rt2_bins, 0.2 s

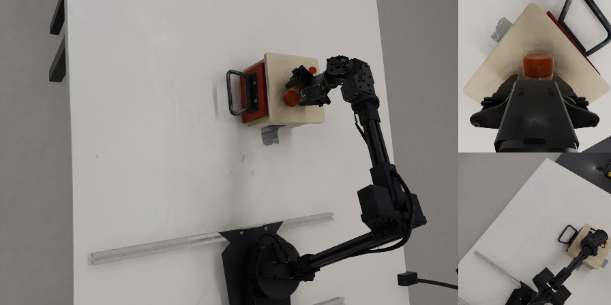R 365 -70 119, 1 -1 -100, 71 70 0, 43. Camera 148 501 766, 11 -51 -85, -6 -86 51

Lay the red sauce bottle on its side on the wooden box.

0 127 127 126 128 128 128 53
